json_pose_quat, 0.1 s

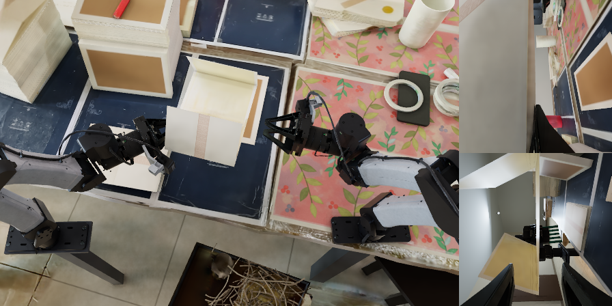R 205 -149 193, 28 96 0, 0 0 -100, 50. L 221 77 190, 48 -88 -1, 0 1 -100, 2. Camera -256 -29 1026, 43 -2 -90, -3 -100 1
{"right": {"position": [0.205, -0.149, 0.193], "rotation": [0.701, -0.699, 0.102, -0.100], "gripper": 0.050}, "left": {"position": [0.221, 0.077, 0.190], "rotation": [0.176, -0.174, 0.688, -0.682], "gripper": 0.002}}

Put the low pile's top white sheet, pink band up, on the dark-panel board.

{"right": {"position": [0.205, -0.149, 0.192], "gripper": 0.051}, "left": {"position": [0.222, 0.077, 0.188], "rotation": [0.174, -0.177, 0.690, -0.680], "gripper": 0.000}}
